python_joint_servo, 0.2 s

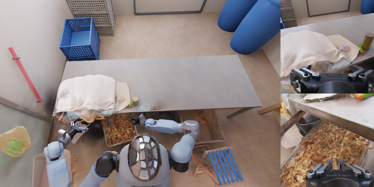R joints -15 56 -64 98 76 -15 21, 389 105 -112, 34 63 -69, 70 -67 -26, 16. L joints 128 -51 -110 -123 -52 35 51, 307 445 242, 76 -32 -56, -40 -92 -1, 103. Camera 9 14 1273, 45 -2 -89, -4 -100 0
right.servo_j([-0.268, 0.980, -1.114, 1.715, 1.326, -0.264, 0.364])
right.gripper.move(0.016)
left.servo_j([2.240, -0.885, -1.924, -2.141, -0.909, 0.607, 0.892])
left.gripper.move(0.103)

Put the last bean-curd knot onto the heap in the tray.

right.servo_j([-0.316, 1.148, -1.148, 1.481, 1.228, -0.244, 0.372])
right.gripper.move(0.000)
